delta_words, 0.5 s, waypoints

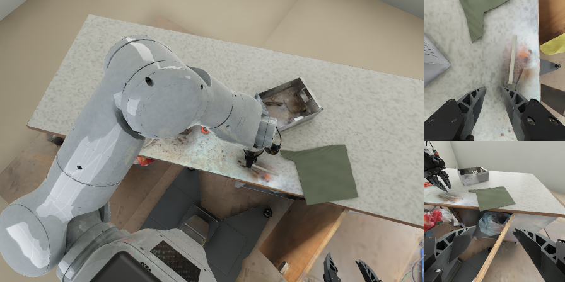R 380 653 -171, 16 59 79, 98 -3 -18, 79. L 149 731 170, 17 98 -3, -29 2 -96, 29. Camera 757, -1 96 29, 100 1 0

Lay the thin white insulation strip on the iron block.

L right 44 up 1 near 62 tipnear 3 cw 7 tipright 3 open 1
